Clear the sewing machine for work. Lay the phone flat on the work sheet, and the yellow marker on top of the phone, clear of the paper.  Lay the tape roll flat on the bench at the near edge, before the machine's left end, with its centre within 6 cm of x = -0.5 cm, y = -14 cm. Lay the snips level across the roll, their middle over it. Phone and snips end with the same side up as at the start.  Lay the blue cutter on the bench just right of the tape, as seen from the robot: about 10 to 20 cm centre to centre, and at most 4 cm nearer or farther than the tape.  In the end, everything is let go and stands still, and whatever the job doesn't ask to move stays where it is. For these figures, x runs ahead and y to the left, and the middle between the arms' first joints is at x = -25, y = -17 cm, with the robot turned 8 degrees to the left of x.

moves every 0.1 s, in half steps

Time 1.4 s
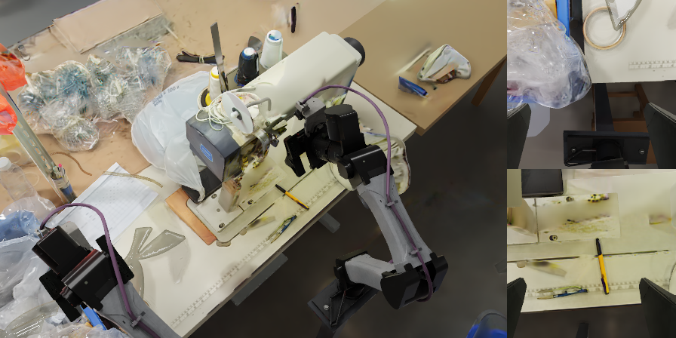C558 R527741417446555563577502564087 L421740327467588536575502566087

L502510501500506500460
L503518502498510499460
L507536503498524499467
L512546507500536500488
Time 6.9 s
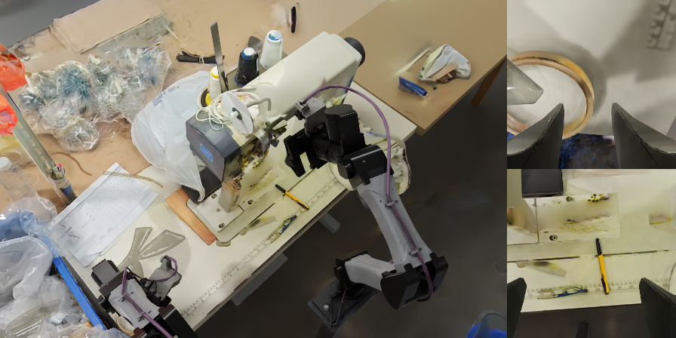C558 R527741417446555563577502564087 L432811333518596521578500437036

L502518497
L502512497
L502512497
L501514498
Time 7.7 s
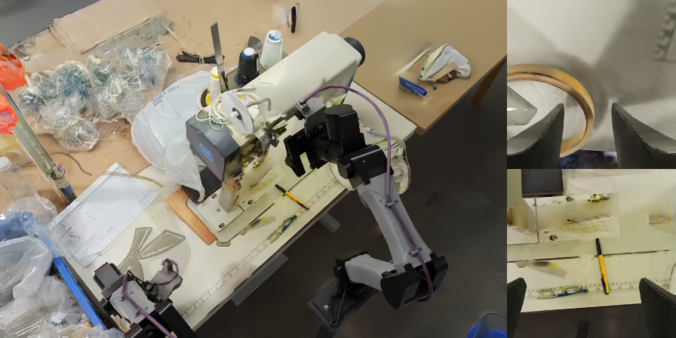C558 R527741417446555563577502564087 L432816333518596521578499437036

hold
hold
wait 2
L501500498498498499464
L501500498498498499464
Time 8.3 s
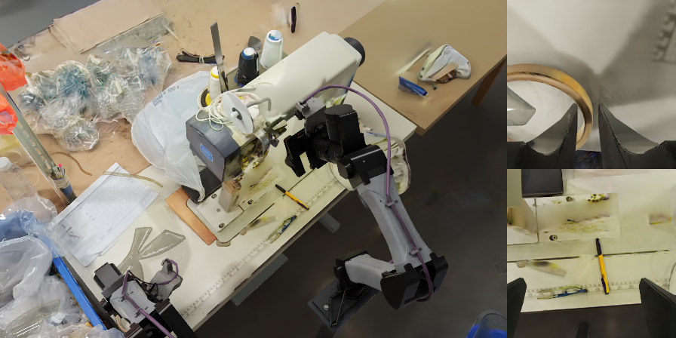C558 R527741417446555563577502564087 L432816333518596521578499438012

L500500500498500499485
L500500497498500499493
L498500499500500500493
L498500499500500500493
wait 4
L506498502
L513498506
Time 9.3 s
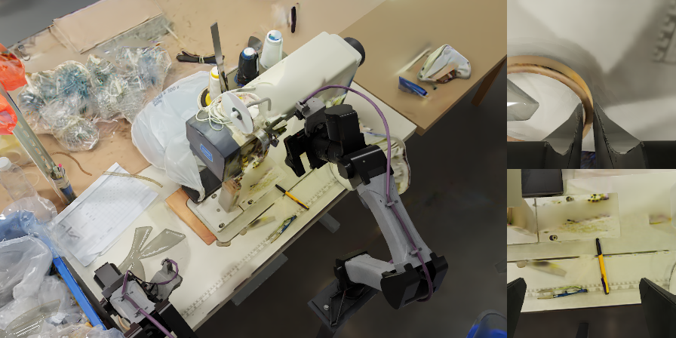C558 R527741417446555563577502564087 L432816333518596521578499438007

L532496511
L554496515
L576496520
L585496519
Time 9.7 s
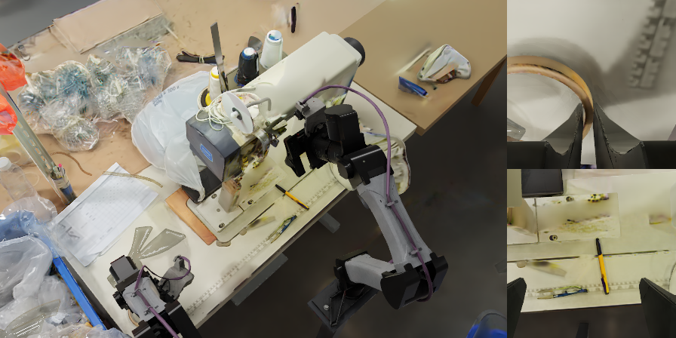C558 R527741417446555563577502564087 L440816336517597519576499435007

L579482517502494497493
L570468515501492496493
L561444520503492500493
L553424527506492502493
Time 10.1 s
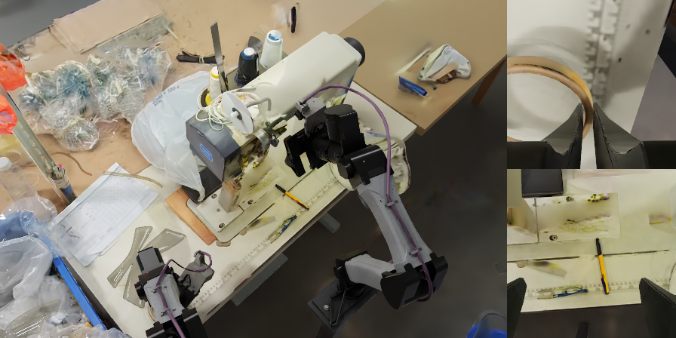C558 R527741417446555563577502564087 L453813337521597515576494435007

L552426547511494506493
L552440560514494508493
L558454556509494507493
L560466550508494506493
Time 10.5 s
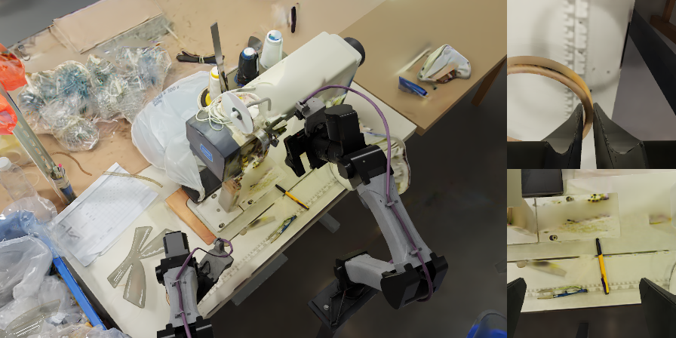C558 R527741417446556563577502564087 L464806344521596517574496433007

L560474553508494506493
L563484553506494505493
L543488545506492505493
L543492549506492505493
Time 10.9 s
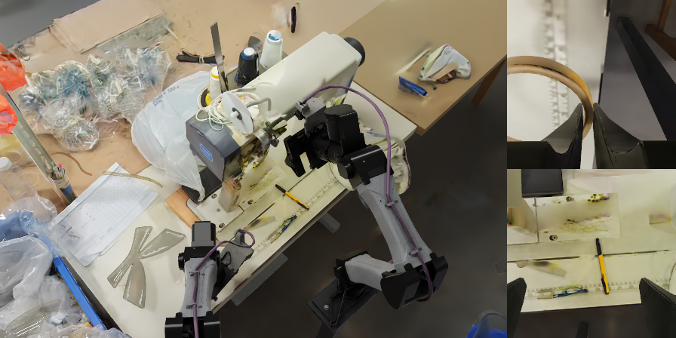C558 R527741417446556563577502564087 L475806349521596516573496432007

L545494559506494505493
L554498566506496505493
L537494553506494505493
L525502548506494505493
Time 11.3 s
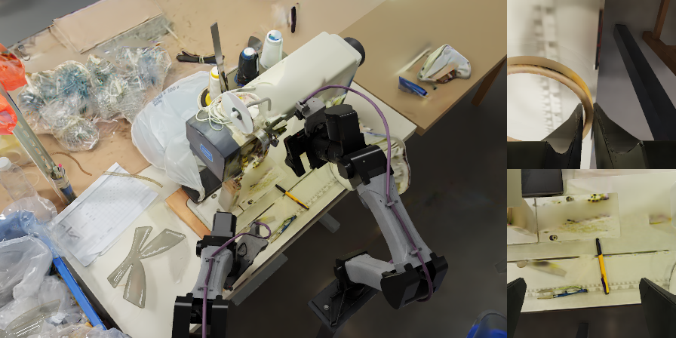C558 R527741417446556563577502564087 L484808356521597515572495431007

L518506548509494505493
L517512547507496503493
L513508538507496503493
L505504535509496505493
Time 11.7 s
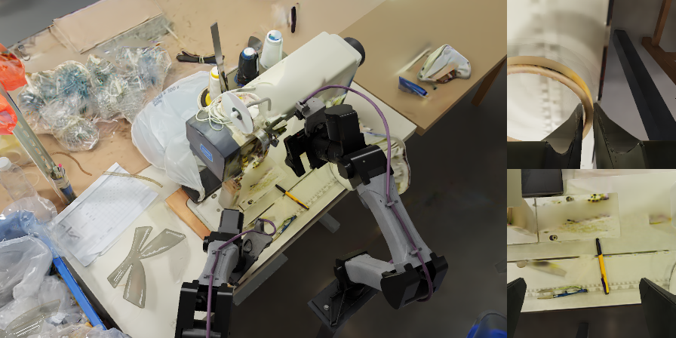C558 R527741417446556563577502564087 L487812360521597515573495432007

L502502530509496505493
L498502524509498505493
L498504522507498503493
L496508517506498505493
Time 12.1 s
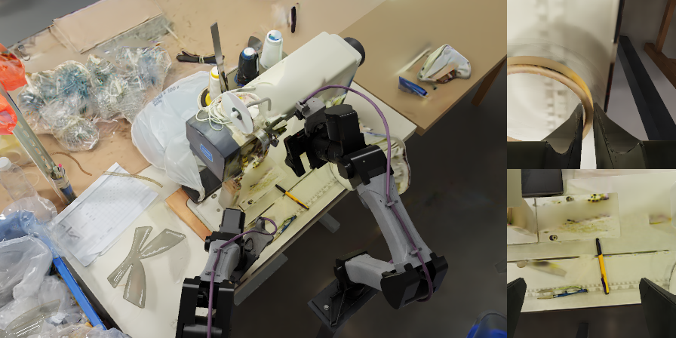C558 R527741417446556563577502564087 L488814362521596517573496432007

L497512513505498504493
L495510509503498505493
L495506503
L496504502
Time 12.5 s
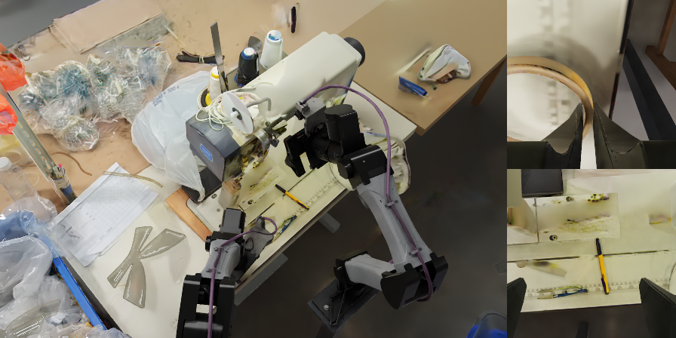C558 R527741417446556563577502564087 L488816363521596518573497432007

L496502502
L494502501
L494502501
L494502501
L494502501
L494502501
L494502501
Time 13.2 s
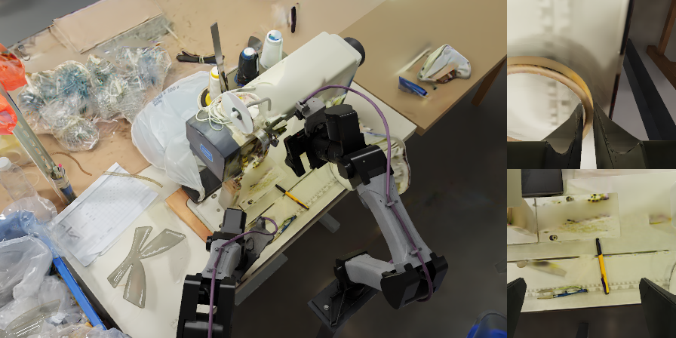C558 R527741417446556563577502564087 L488816363520596518574497433007

L494502501502500504527
L494502501502500504527
L494500501500500503520
hold
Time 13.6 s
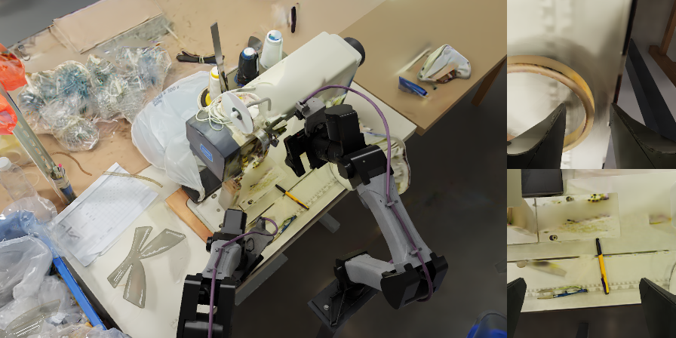C558 R527741417446556563577502564087 L488816363519596519574499433033

hold
hold
hold
hold
R504508498499506502463 L501478506
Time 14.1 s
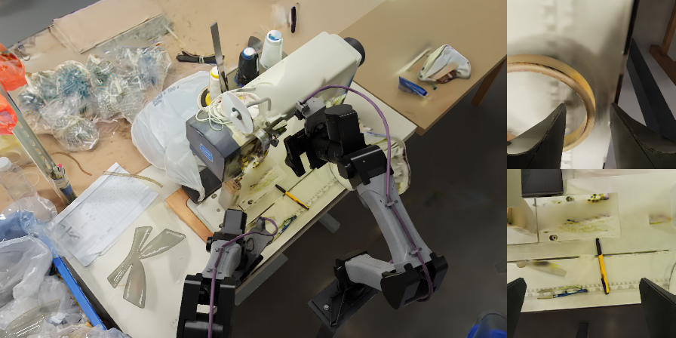C558 R527741417446556563577502564079 L487816363518597518574498433033

R505514497497512500463 L503458510
R513532493494524501480 L503432518
R516540490493536502500 L505412529511500499500
R518552487492546504500 L499422530515500497500
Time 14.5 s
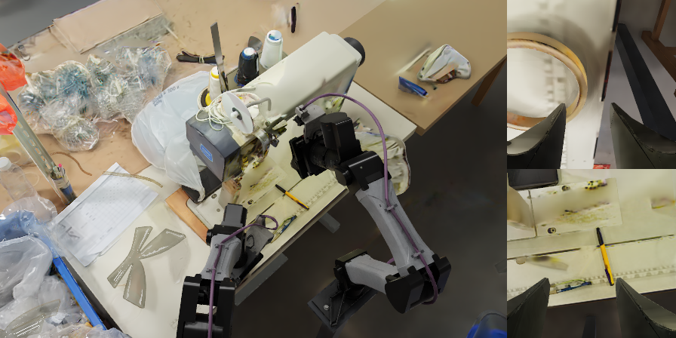C558 R528747415453559565583504556050 L487810361518598513574495433033

R520556488492554504500 L495434532519498495500
R519560489490560503500 L479448539524498489500
R517560491492562504500 L458454546528496481500
R516556492493562505500 L444458563536496475540
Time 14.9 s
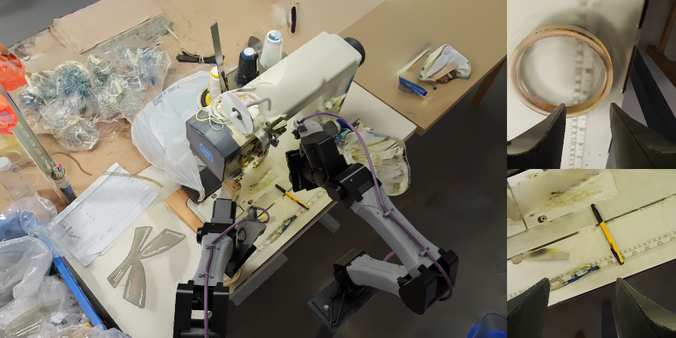C558 R528758411467564569592506539050 L483806365520596520576498435033

R515552494496562505500 L445464566539500470540
R514536498499552504500 L463472550531504474536
R512540497499550504500 L473476547528506474514
R508546493498548503500 L473478556528508474508
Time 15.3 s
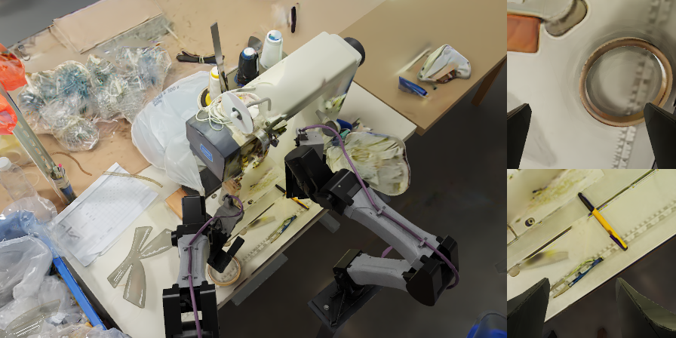C558 R528767409484567572599508514050 L473803376529587539579501439086

R505546491498544503500 L470482560528506474500
R502544494498546503500 L467486571527508476500
R502542494499546504500 L469478583530508478500
R498544493499544504500 L466472591533508478500
